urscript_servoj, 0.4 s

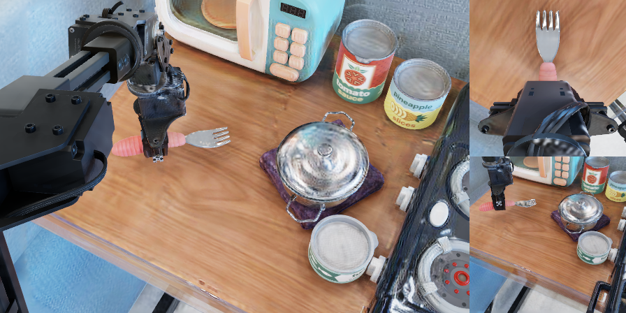R joints 24 17 14 3 58 72, 306 139 52, -2 0 -100, -76 -65 1, 21. Camera 27 -126 582, 48 28 -83, 50 -86 0
servoj([0.4191, 0.2982, 0.2385, 0.0444, 1.0194, 1.2496])
rq_move(153)

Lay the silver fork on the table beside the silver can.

servoj([0.3594, 0.2318, 0.3452, 0.0486, 0.9817, 1.4888])
rq_move(255)
